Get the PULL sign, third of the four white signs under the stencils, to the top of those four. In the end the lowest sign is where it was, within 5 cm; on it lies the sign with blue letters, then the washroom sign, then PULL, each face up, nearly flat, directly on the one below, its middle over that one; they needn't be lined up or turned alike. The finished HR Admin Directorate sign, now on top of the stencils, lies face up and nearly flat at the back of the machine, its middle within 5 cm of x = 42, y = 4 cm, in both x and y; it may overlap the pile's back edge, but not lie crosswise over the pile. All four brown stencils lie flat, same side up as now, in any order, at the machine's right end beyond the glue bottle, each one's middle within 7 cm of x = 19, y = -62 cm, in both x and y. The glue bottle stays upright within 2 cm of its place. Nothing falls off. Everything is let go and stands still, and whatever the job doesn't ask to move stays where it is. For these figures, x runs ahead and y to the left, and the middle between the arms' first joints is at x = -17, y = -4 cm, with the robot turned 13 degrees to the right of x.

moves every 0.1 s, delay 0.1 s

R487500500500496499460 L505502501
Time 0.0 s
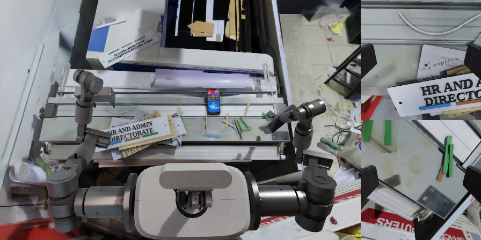C569 R620783357501597524579485560093e648768308 L401775378498600505600501502094e391756329

R474502499499492498460 L509505501
R449502499500485497460 L519508502
R429502499500479496460e464496530 L526511503499499500500
R419502500500475495473e457492534 L530513504498498499500e512502501
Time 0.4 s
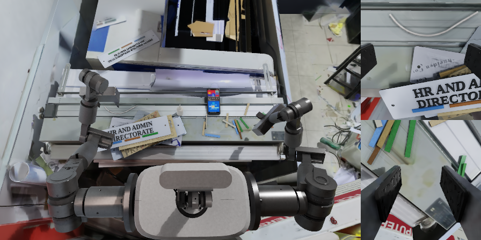C569 R599784356500597524564482575025e637768315 L409778379498600505600502501094e395757329

R416502500500474494490 L532513504e511502501
R416504501500475495500 L532514504
R418505502500477495500 L532514504499499500500
R421507503500479495500 L532513504
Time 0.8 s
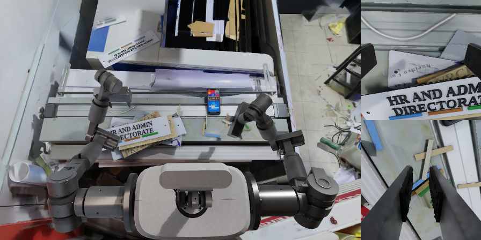C569 R563786357499597523530478593016e616764326 L424783382499600503600501503094e403758330

R423508505500480496500e451485516 L533513504499499499500
R425509506500480496500e451485512 L533514503498498499500
R426510507500481496500 L532514503
R429512505500483496500 L531513504e511498502
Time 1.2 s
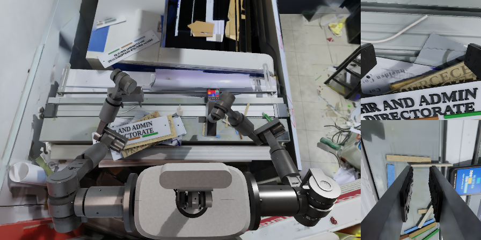C569 R530790359497597522500478597016e594758331 L438788384500600501600500505094e412758331

R434514504501484496500 L529513504499499500500e509497503
R449518502501490498500 L520510502
R461522500500495499500e469502486 L513506501
R477518500e478506486 L506504501
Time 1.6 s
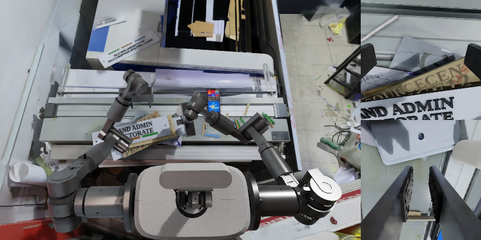C569 R507797362496597524483476596016e579754330 L448792385500600500600500505094e416757331

R487514497 L501502500
R495507499 L498501500e492499502
R500502499 L498502500e492499502
L498502499
